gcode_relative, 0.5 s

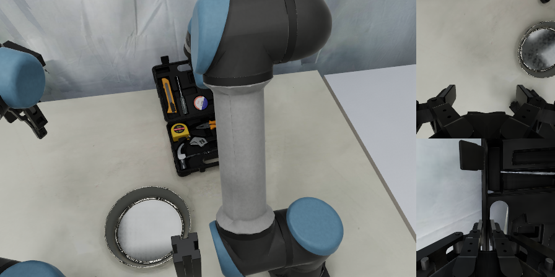R 702 -164 138, 55 2 -84, -84 -3 -55, 9. L 328 272 336, -3 1 -100, -68 -73 1, 85. Camera -200 -3 883, 59 -15 -80, -23 -97 1

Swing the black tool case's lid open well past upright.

T1 G91 G1 X10.8 Y1.1 Z-50.9 A-0.4 B17.9 C0.1 S0.0
